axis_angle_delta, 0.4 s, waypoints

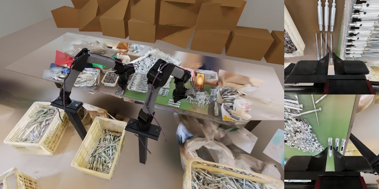R 294 -462 23, -1 -25 -97, -100 -3 2, 20. L 285 -33 19, 32 5 -95, 9 -100 -2, 14. Camera -500 -481 839, 66 25 -71, 35 -94 0

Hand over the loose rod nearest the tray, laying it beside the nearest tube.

right position: 0.6 -0.2 2.8; rotation: -0.45 -0.89 0.08 5.3; gripper: 1.9
left position: 0.1 0.0 -0.8; rotation: 0.89 0.44 0.12 0.6; gripper: 1.3
